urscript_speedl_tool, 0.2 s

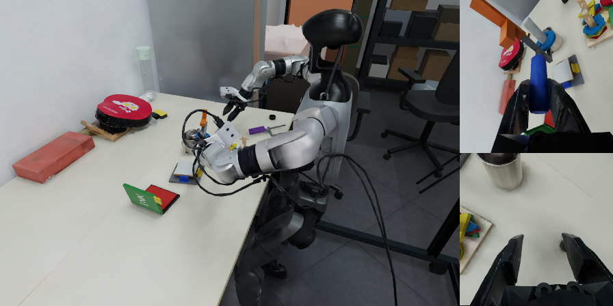R -11 535 1026, -59 80 -10, -30 -10 95, 48. L -84 435 670, -30 38 88, 58 81 -15, 20. Camera 627, 0 57 82, 100 0 0

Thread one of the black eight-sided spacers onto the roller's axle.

speedl(in_tool([-0.082, 0.086, 0.024, -0.23, 0.02, 0.49]), a=5) # right
rq_move(110) # right
speedl(in_tool([0.000, 0.000, 0.000, 0.00, 0.00, 0.00]), a=5) # left
rq_move(231) # left
